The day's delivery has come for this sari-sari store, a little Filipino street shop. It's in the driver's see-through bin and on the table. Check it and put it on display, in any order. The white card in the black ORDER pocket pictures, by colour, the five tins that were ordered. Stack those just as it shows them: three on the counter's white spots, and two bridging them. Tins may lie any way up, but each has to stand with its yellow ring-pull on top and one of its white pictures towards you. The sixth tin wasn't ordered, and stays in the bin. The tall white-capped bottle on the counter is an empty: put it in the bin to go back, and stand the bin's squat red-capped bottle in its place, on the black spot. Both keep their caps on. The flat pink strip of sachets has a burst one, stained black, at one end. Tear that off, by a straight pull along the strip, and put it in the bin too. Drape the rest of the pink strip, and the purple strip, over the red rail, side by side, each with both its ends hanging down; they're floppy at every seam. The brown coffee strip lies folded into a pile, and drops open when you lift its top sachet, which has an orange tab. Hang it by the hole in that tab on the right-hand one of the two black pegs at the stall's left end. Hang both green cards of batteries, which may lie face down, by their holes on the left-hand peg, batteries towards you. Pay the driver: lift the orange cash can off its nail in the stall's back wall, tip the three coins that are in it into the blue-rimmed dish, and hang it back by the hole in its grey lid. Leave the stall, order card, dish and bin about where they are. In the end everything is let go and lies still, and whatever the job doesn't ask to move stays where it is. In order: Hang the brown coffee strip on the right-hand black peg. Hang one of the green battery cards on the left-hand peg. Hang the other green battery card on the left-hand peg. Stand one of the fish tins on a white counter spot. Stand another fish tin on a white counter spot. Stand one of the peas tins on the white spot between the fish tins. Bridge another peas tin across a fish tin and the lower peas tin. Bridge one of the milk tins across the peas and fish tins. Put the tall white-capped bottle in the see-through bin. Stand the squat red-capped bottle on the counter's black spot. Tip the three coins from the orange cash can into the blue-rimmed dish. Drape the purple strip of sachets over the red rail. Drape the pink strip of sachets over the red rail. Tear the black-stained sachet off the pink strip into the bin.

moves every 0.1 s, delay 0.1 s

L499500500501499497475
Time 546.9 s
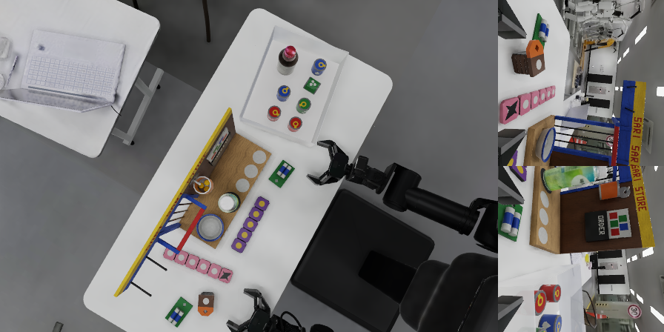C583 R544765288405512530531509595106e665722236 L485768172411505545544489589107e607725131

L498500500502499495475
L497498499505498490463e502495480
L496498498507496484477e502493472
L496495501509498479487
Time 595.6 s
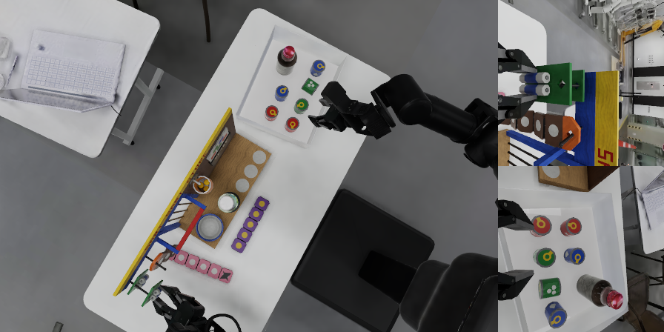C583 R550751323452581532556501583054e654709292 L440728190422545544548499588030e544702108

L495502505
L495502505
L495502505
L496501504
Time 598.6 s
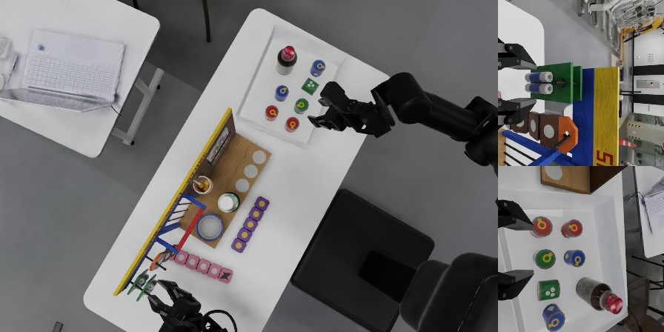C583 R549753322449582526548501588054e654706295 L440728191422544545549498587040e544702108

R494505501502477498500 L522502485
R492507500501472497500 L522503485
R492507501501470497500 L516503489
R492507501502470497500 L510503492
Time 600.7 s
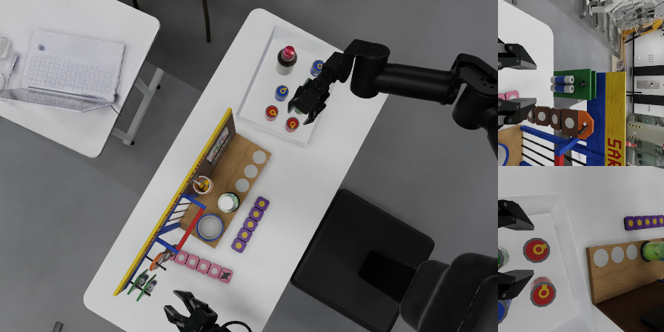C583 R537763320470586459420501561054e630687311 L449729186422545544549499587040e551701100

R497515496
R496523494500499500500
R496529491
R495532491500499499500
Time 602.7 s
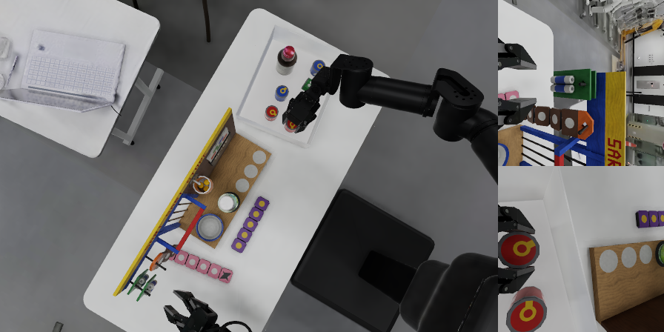C583 R534777315471587459419501559044e624692306 L449729186422545544549499587040e551701100

R499466500500503500490
R494450495500504501490
R490441490500506501490
R480441480501506502490
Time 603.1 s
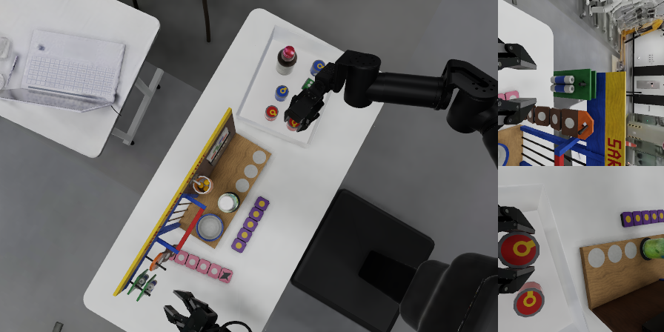C583 R533760313469587461424502565044e628688310 L449729186422545544549499587040e551701100

R473446472501507502490
R465461459500506502490
R459473453500506502490
R458491447499506502490e463517480
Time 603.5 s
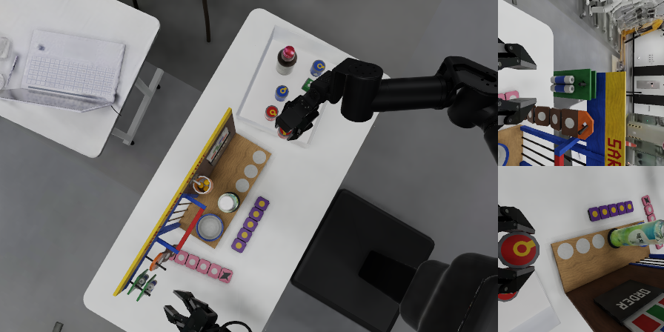C583 R521746299465587466433501574044e624687309 L449729186422545544549499587040e551701100

R458501448499506502490e460521473
R461515449499506500490
R462522452499506500490
R466530455499506500490
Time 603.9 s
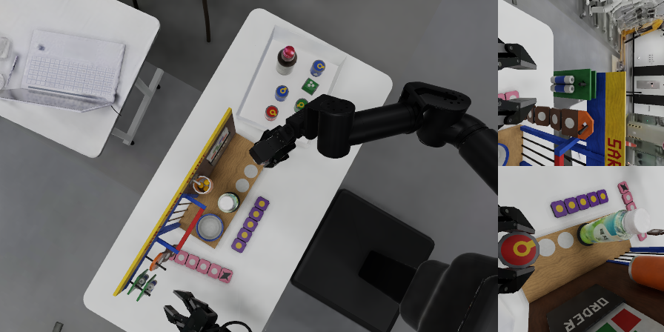C583 R504750279460587471440500580044e609694297 L449729186422545544549499587040e551701100

R469536457499507500490
R476537466499506500490
R482534473498505499490
R489524485499504499490
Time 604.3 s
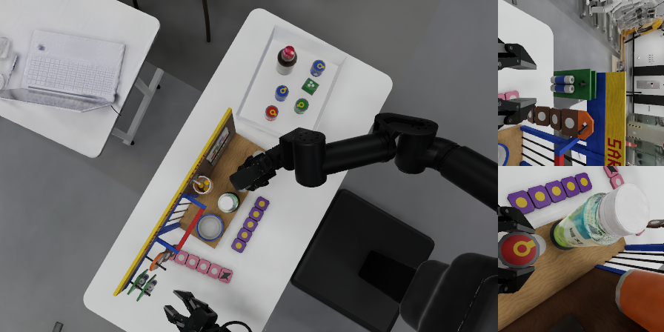C583 R494765266457587474448500585044e599700284 L449729186422545544549499587040e551701100

R493514490
R496506496
R499501498
hold
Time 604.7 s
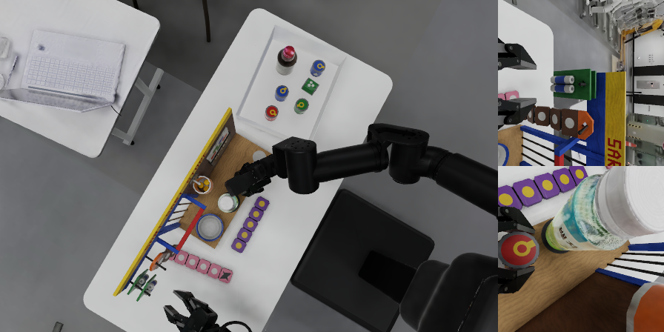C583 R492769263458587474449501586044e596701279 L449729186422545544549499587040e551701100

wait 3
R499503500
R500506500
R501508500
R500508499
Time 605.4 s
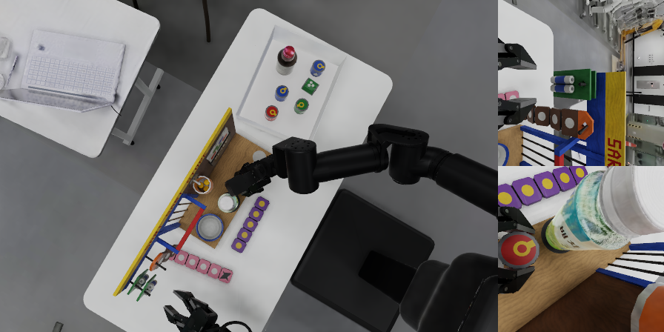C583 R492770263457587474449500586044e596702279 L449729186422545544549499587040e551701100

R500508498
R500508498
R501506498e499497504
R501505499e499496505
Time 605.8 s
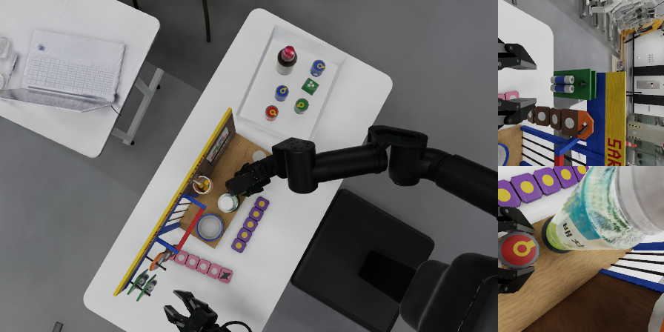C583 R493774262457586473449501586044e596702278 L449729186422545544549499587040e551701100

R499501503
R499500502
hold
hold
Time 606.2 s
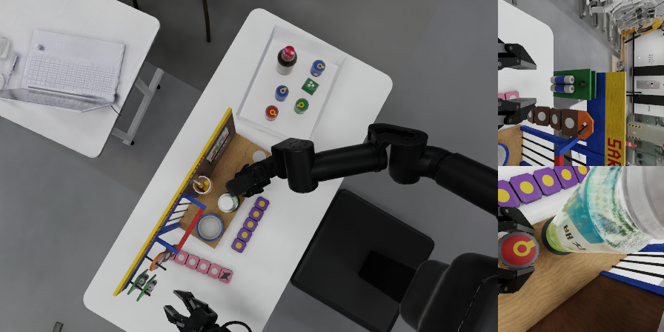C583 R492774262457587474449501586044e596701279 L449729186422545544549499587040e551701100

R500501501500500500514
R500501501500500500508
R500500500500500500505
hold
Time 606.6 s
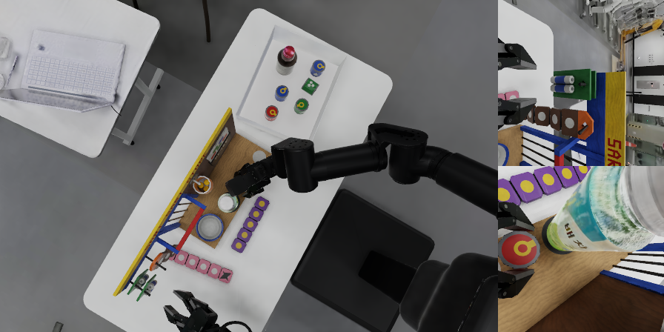C583 R492774263457587474449501586051e596701279 L449729186422545544549499587040e551701100

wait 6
R501497501
R502494502
R504487503
R506481504
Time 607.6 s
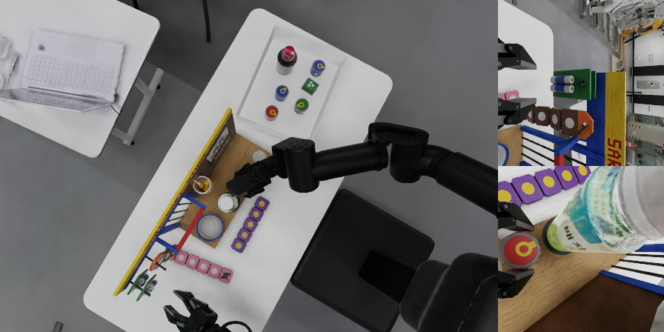C583 R493771263457587474449501586051e597700281 L449729186422545544549499587040e551701100

R507472506
R509467508
R512467525501503499506
R516470541501505498506
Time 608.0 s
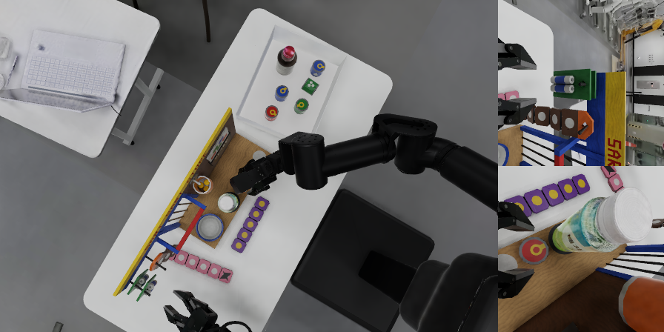C583 R498760267458587475450501587052e601698288 L449729186422545544549499587040e551701100

R518477553502506497500
R520484555502505497500e515482528
R521491555502505497500
R521496558503506496500
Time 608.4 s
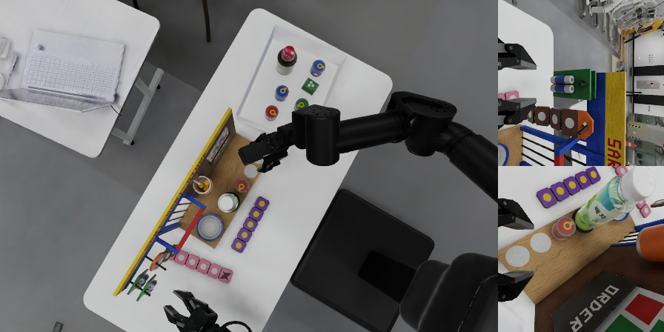C583 R506753289460590480457501590056e606692298 L449729186422545544549499587040e551701100

R522502556502506496500
R522506556502506496500
R522512555503506496500
R521515552502505496500
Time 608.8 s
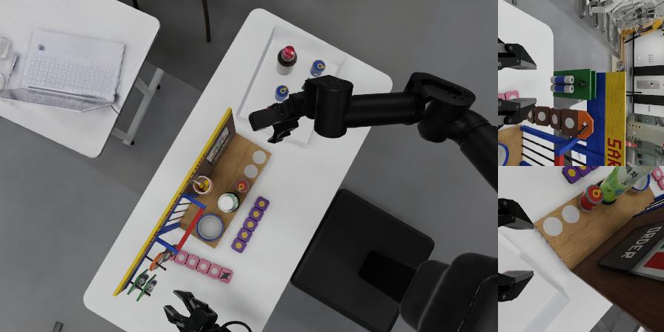C583 R514755311464592485464501593056e612688304 L449729186422545544549499587040e551701100

R518518543501504497500
R515519535502504497500
R510515521501503498500
R506510512
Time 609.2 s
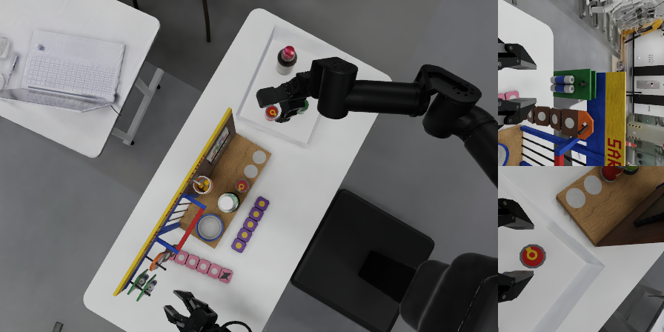C583 R520761326467594489469501595056e613687306 L449729186422545544549499587040e551701100

R503505505
R502504502
R502503501
R501502500
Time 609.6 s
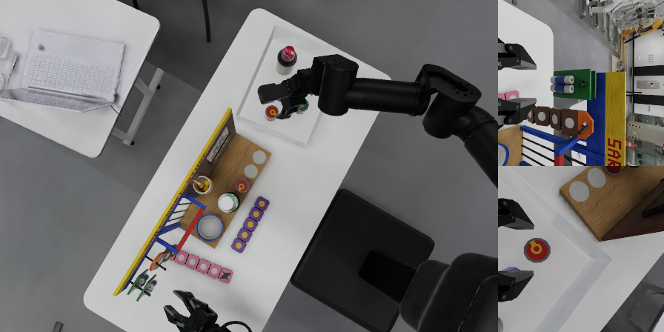C583 R520762327466593489469500595056e613687306 L449729186422545544549499587040e551701100

R501502499
R501502499
hold
hold
hold
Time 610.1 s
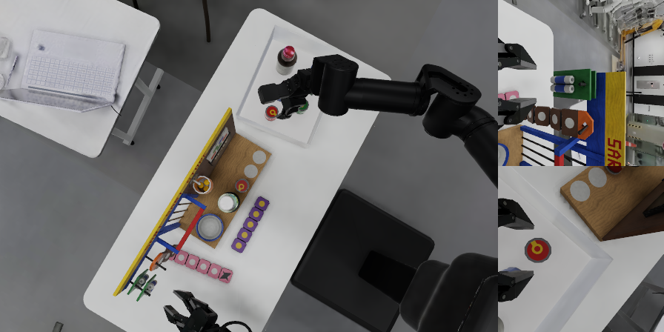C583 R520763327467594489469501595056e613687305 L449729186422545544549499587040e551701100

hold
R499504500
R498507499500499499500
R496517499500497499495
R492523499500495500495
R493527499500496500500
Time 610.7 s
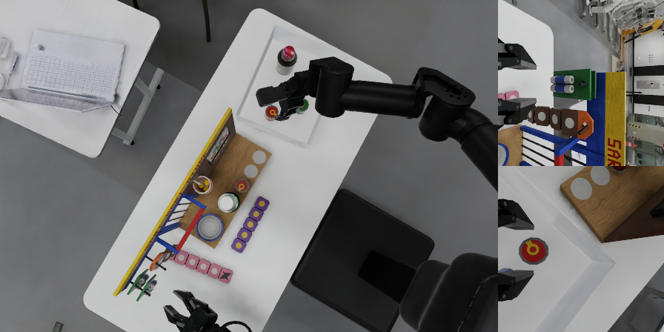C583 R518769326468594487465501594053e610689303 L449729186422545544549499587040e551701100

R494527499
R496520499
R497513500
R498506501
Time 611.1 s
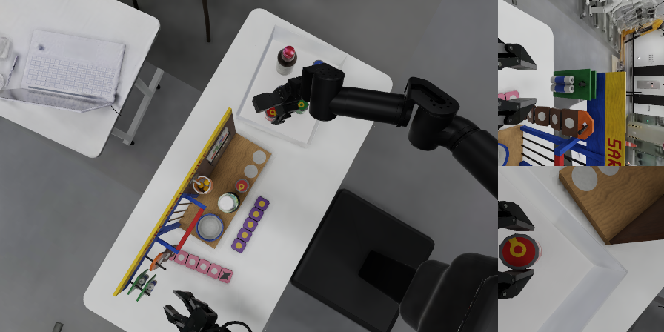C583 R517778325468594486463501593052e605691298 L449729186422545544549499587040e551701100

R499501501
R499499502501500500471
R499499502501500500471
R499499501500500500481
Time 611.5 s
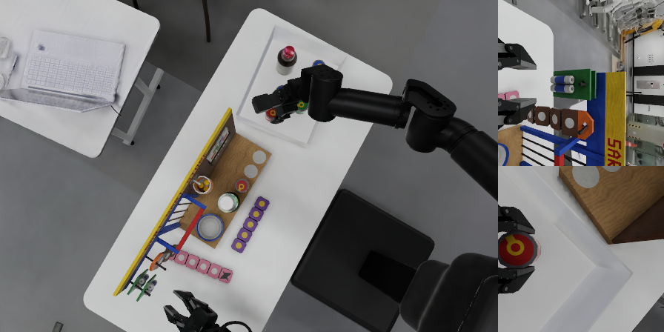C583 R517779325468594487463501593044e604691297 L449729186422545544549499587040e551701100

R499499501500500500481
R499499501500500500481
hold
hold
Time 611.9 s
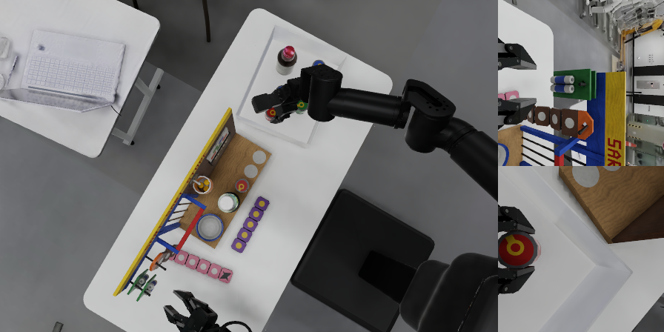C583 R516779326468594487463501593044e603691297 L449729186422545544549499587040e551701100

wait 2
R500496500
R500493500
R500482501500506500490
R500473501500513500490
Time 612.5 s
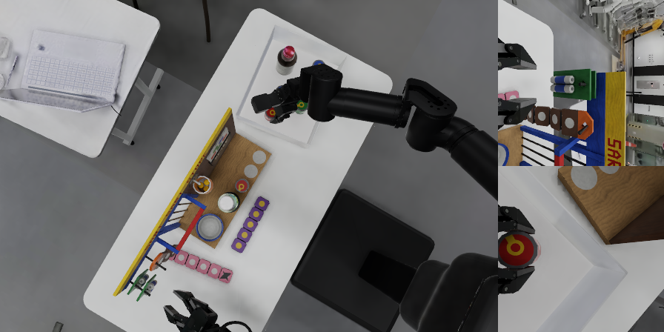C583 R516775325469594488467501594044e605690298 L449729186422545544549499587040e551701100

R497461495500521501490
R497455489500528501490
R494459483499525502490
R492467477498521502490
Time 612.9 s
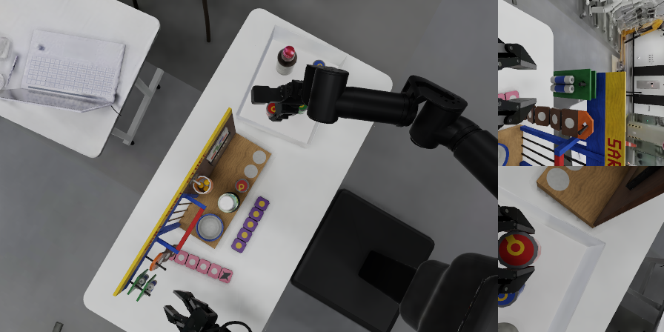C583 R516759323466594502502498600044e606691299 L449729186422545544549499587040e551701100

R493478474498520501490
R491483471497518502490
R495487474499521500490
R492486469499524500490
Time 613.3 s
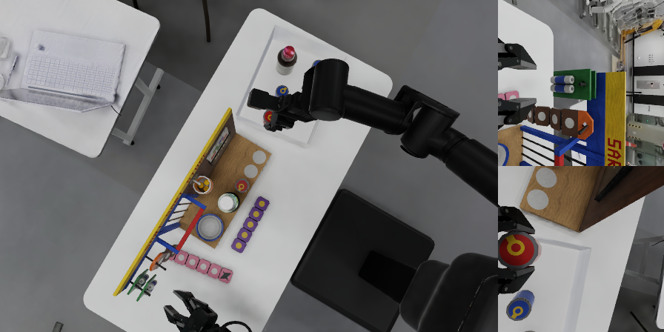C583 R513753315466594510524499597044e603695293 L449729186422545544549499587040e551701100

R491496457498529500490e486532453
R491507449497534500490e489541440
R493524444496540500490e496545432
R496539442495543499490e502542433
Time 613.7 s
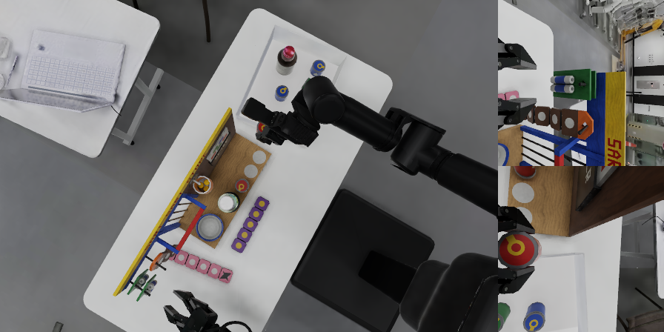C583 R507752304469592524557498582044e600702281 L449729186422545544549499587040e551701100

R501546451494534498490e507528455
R502540468497522499490
R502525488500514499490
R502518490499508499490
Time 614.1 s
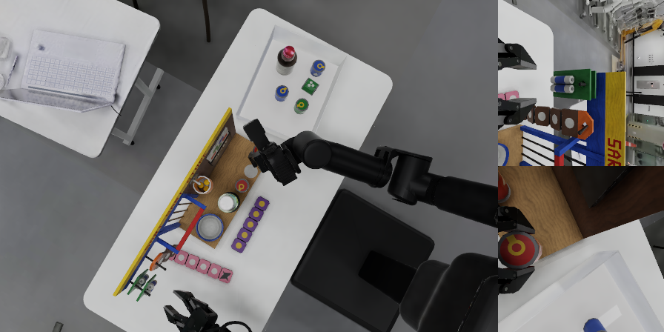C583 R507767290480594529584501553044e601711266 L449729186422545544549499587040e551701100

R501509497500504499490
R501504498
hold
hold
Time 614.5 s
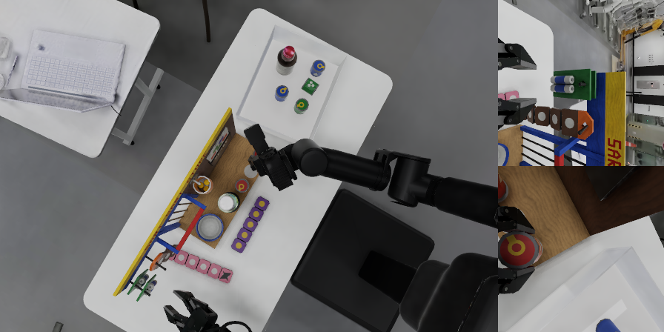C583 R507769290482594530586500551044e601712265 L449729186422545544549499587040e551701100

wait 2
R501504500
R501507500
R501508501
R501509501e503497513
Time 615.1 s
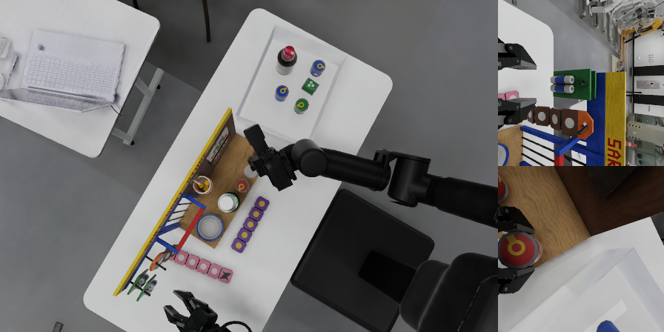C583 R507771289482594530586501551044e601711266 L449729186422545544549499587040e551701100

R501509501e504497515
R502507504
R501504501
R500503501
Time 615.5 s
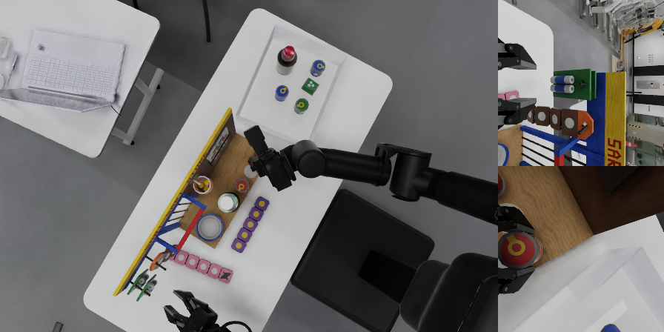C583 R507773289482594530586500551044e602710270 L449729186422545544549499587040e551701100

R500503502e502496512
R500502502e502496512
R501500505
hold
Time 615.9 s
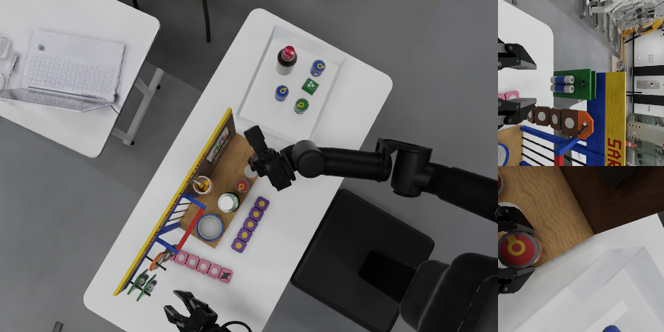C583 R507774289482594530586500550044e602710272 L449729186422545544549499587040e551701100

hold
R500500501500500500514
R500500501500500500507
R500500500500500500505
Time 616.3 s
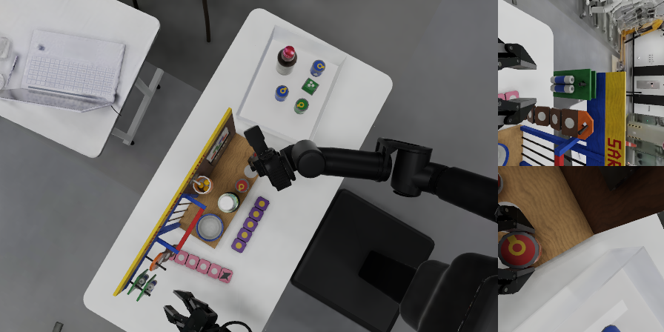C583 R507774290482594530586500550051e602710272 L449729186422545544549499587040e551701100

hold
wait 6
R501497499
R501494499
R502485497
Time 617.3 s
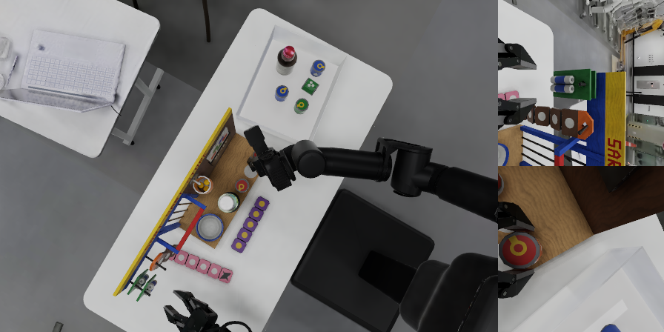C583 R507773289482594530586500551051e602710273 L449729186422545544549499587040e551701100

R503478496e506498512
R504469498499498501500e509497518
R506463503501496501500
R516464519501489501506
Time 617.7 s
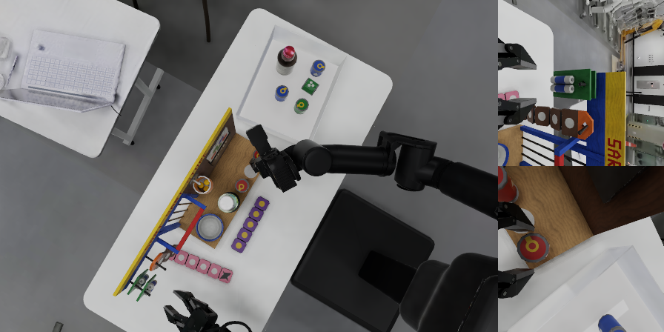C583 R510761288482594529585500553051e607708279 L449729186422545544549499587040e551701100

R528469535501481501506
R537479552502480500500e539479555
R538485551501480501500e539472554
R540492554502480500500
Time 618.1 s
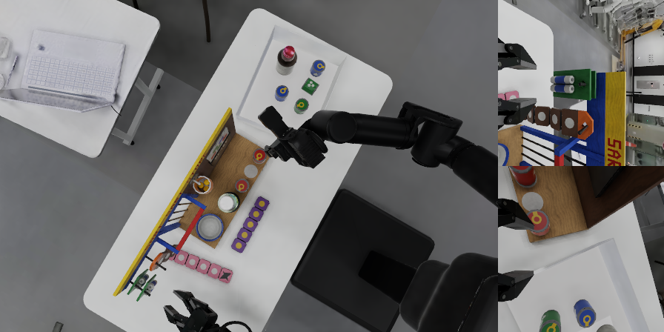C583 R523753303473594521565502576056e618702295 L449729186422545544549499587040e551701100

R540497552502480500500
R538504551502481500500
R538509550502481499500
R531513540501484499500
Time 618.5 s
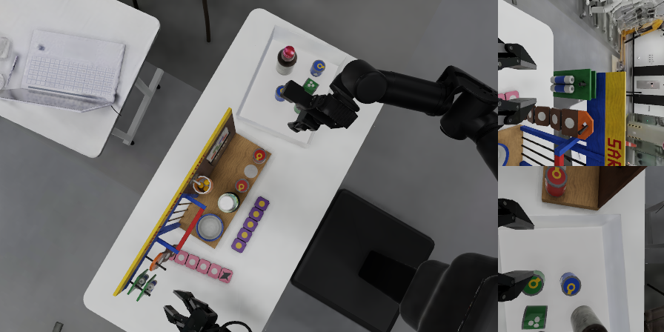C583 R538755323467594512538502592056e630692308 L449729186422545544549499587040e551701100

R525514531501487499500
R515512517501491499500
R509508511502495500500
R503504504500497500500e504492504
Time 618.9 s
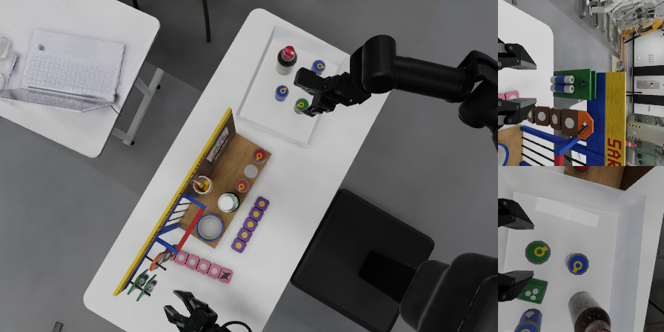C583 R545760332466594508525501597056e636686312 L449729186422545544549499587040e551701100

R502501502e501494503
R499498502
R499498501
hold
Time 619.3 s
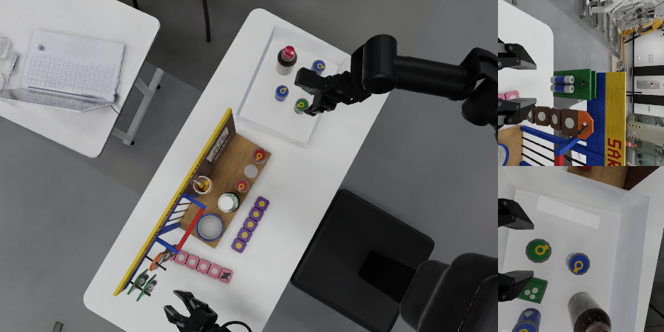C583 R545760332467594508525501597056e636684313 L449729186422545544549499587040e551701100

hold
R499503501
R498507501
R495516500500500500496
R493523500
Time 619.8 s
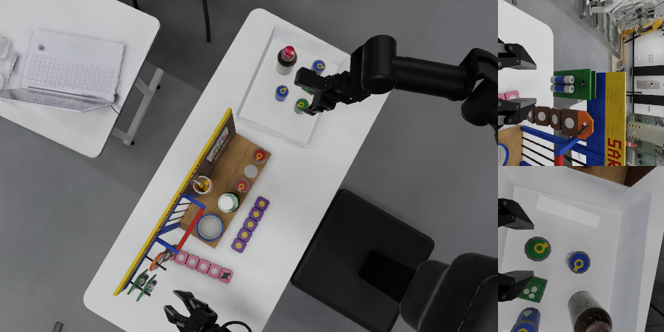C583 R545763333467594508525500597055e635685312 L449729186422545544549499587040e551701100

R493529499
R493531500
R495523498
R497514498
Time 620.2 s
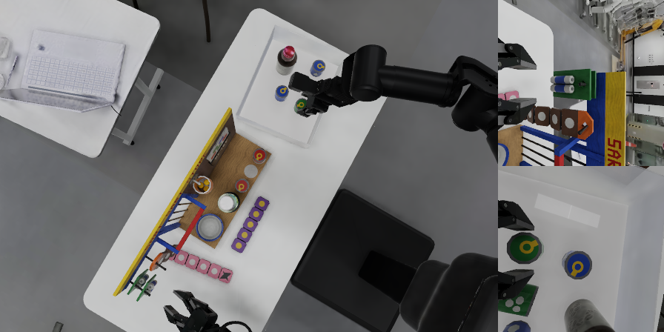C583 R542774333467594508525501597053e632689310 L449729186422545544549499587040e551701100

R497506499
R498503499
R498501499500500501470
R498500499500500501470
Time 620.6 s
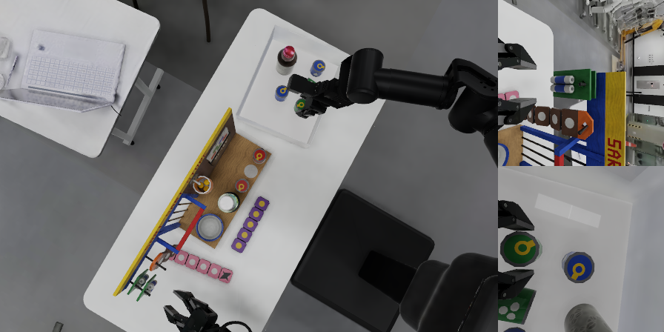C583 R542776334466594508525501597043e631689310 L449729186422545544549499587040e551701100

R500500499500500500481
R500501499500500500481
R500501499500500500481
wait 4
R500498499
R500495499
R497484495500497500490
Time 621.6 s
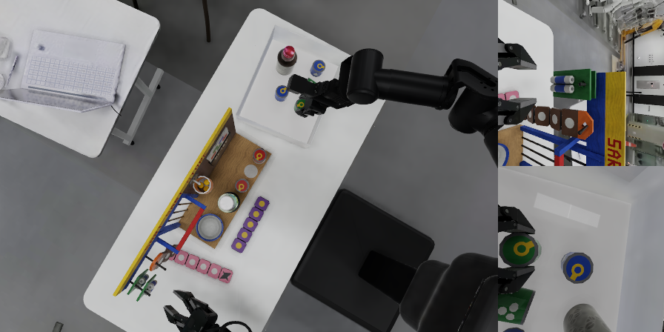C583 R542776332467594508525501597044e631689310 L449729186422545544549499587040e551701100

R493473494500496500490
R483461486500492501490
R476454478501489502490
R471453470501487502490
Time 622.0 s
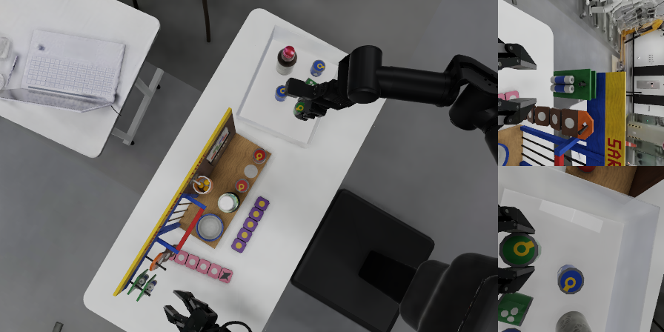C583 R537763325467594504514501599044e628686311 L449729186422545544549499587040e551701100

R469456467500487501490
R466460462500487501490
R465462462501487502490
R465468458500486501490
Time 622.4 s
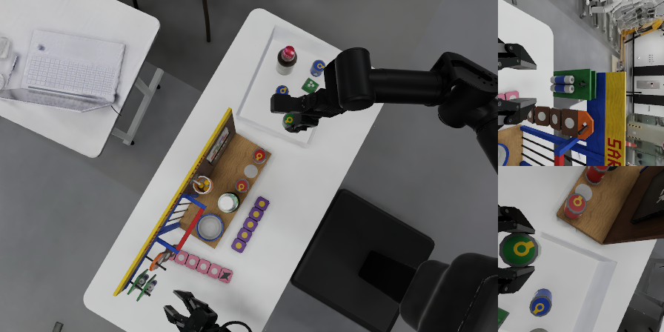C583 R526749310466594497495501600044e618681310 L449729186422545544549499587040e551701100

R464472458501487501490e464478495
R463480457501487501490e463478491
R463487459501487501490
R464504458501487501490
